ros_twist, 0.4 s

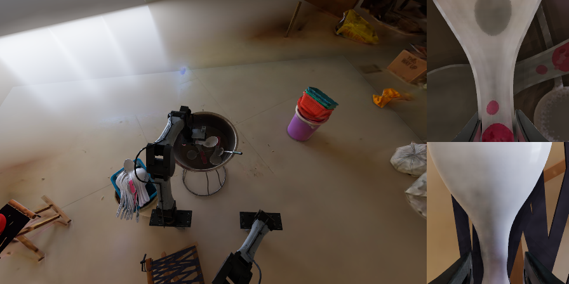R -391 115 313, -5 13 -99, 95 32 -1, 41. L 391 134 492, 3 -28 -96, -100 1 -4, 24. Camera -133 8 1352, 52 2 -85, 3 -100 0

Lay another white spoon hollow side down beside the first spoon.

right_twist: {linear: {x: 0.045, y: -0.019, z: 0.069}, angular: {x: 0.44, y: 0.20, z: -0.40}}
right_gripper: {position: 0.052}
left_twist: {linear: {x: -0.062, y: -0.033, z: 0.121}, angular: {x: -0.20, y: 0.08, z: 0.22}}
left_gripper: {position: 0.000}
